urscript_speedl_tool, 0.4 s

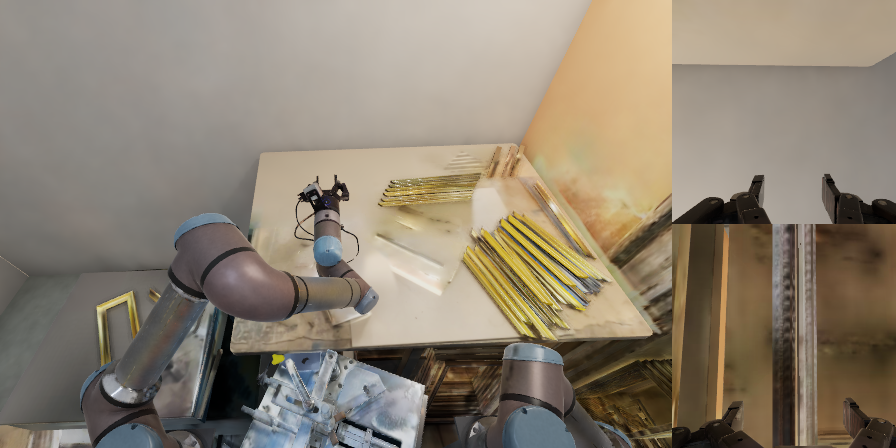R 745 1377 316, -2 11 99, -100 0 -2, 88. L -45 680 793, -3 0 100, -100 0 -3, 54. Camera 940, -1 75 66, 100 2 0

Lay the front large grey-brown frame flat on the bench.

speedl(in_tool([0.000, 0.002, 0.000, 0.00, 0.00, 0.00]), a=5) # right
rq_move(11) # right
speedl(in_tool([0.000, 0.000, 0.000, 0.00, 0.00, 0.00]), a=5) # left
rq_move(97) # left
